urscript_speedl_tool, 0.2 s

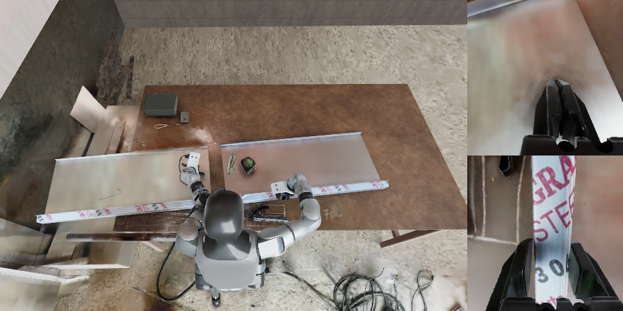R 239 1126 413, -25 97 -4, -9 1 100, 29. L -181 1148 579, 14 75 65, 97 2 -23, 0. Camera 1160, 1 87 49, 100 -1 0

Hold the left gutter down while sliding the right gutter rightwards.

speedl(in_tool([0.001, -0.001, -0.004, 0.00, 0.00, 0.00]), a=5) # right
rq_move(255) # right
speedl(in_tool([0.000, -0.003, -0.002, 0.02, 0.00, -0.02]), a=5) # left
rq_move(254) # left
